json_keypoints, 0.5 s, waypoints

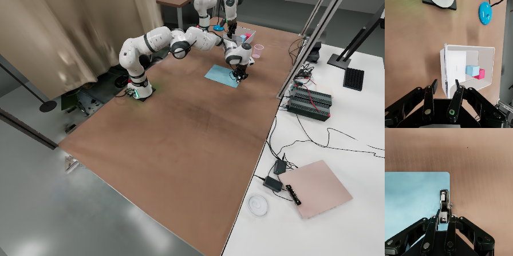R 629 11 20, -1 26 -97, 100 4 0, 26. L 358 447 156, 5 47 -88, 10 88 47, 53. Camera 857 -1151 898, -30 48 -82, 86 51 -1
{"right": {"points": [630.8, -20.3, 136.0, 606.3, 9.8, 20.1, 652.6, 11.4, 20.0]}, "left": {"points": [353.0, 390.5, 262.0, 362.0, 478.5, 173.1, 354.8, 414.6, 139.0]}}

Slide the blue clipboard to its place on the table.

{"right": {"points": [629.9, -20.9, 133.4, 592.4, 8.7, 17.5, 664.9, 11.3, 17.5]}, "left": {"points": [353.5, 391.2, 262.9, 360.6, 460.4, 164.1, 357.8, 434.5, 150.1]}}
